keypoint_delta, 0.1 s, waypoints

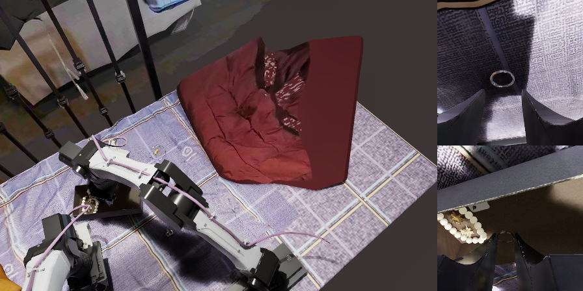R -334 917 357, -8 99 10, 97 11 -22, 19. L -318 909 125, 2 100 6, 93 -4 37, 41. Camera 958, 0 86 52, 100 0 0

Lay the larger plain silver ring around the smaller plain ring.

R496516502515502502493498506 L498512504500501502492499498
